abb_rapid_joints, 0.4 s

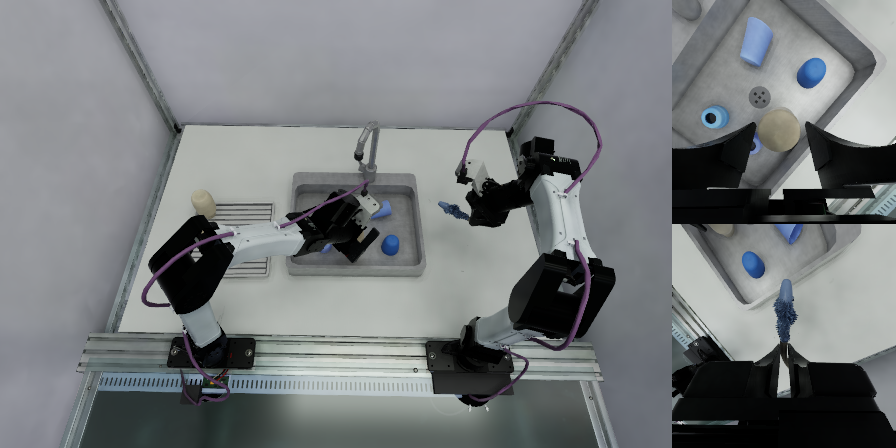R joints -14 86 78 -72 -32 -71, 286 -312 184, 26 48 -84, 87 -49 -1, 11. L joints -50 99 60 -5 0 0, 281 -30 83, 45 -54 -71, -77 -64 0, 78. Camera -169 15 931, 50 0 -86, 1 -100 1
T_ROB_R: MoveAbsJ [-13.9,85.8,77.5,-72.4,-32.3,-71.5], vmax, fine, tool0;
T_ROB_R: g_MoveTo 11.2;
T_ROB_L: MoveAbsJ [-50.3,99.2,59.6,-5.3,-0.3,0.1], vmax, fine, tool0;
T_ROB_L: g_MoveTo 78.4;

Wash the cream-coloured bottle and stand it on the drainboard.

T_ROB_R: g_MoveTo 0.0;
T_ROB_L: MoveAbsJ [-50.5,100.1,59.9,-4.0,-1.0,-0.2], vmax, fine, tool0;
T_ROB_L: g_MoveTo 77.2;
